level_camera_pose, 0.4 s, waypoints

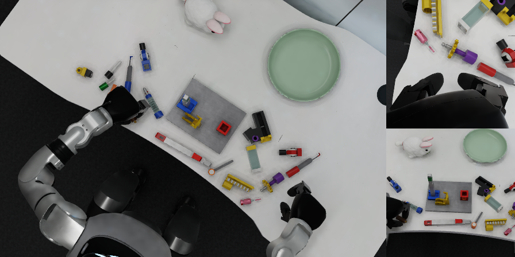R 245 1323 -88, -29 94 18, 51 0 86, 20, tips -10 61 133, -10 90 131, -47 33 64. L -165 1371 133, 10 98 -16, 87 -1 49, 15, tips 4 70 123, 6 92 129, 44 39 55. Camera 1392, 0 100 7, 100 0 0
R561831228471594518551500586020t500500500i500500500m500500500 L459843283510598484587499549015t500500500i500500500m500500500

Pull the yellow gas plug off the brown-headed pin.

R561831228471594518551499586018i500501500 L459846283508598484587500548000
